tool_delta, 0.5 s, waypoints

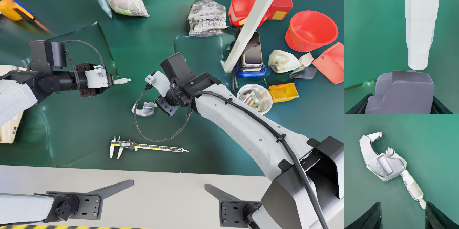R -45 524 223, -46 86 22, 57 11 81, 42. L -258 502 303, 42 77 48, 13 47 -87, 49. Camera 624, -2 95 31, 100 2 0

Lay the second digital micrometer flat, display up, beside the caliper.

R490487475518526542501 L566534504510537528457
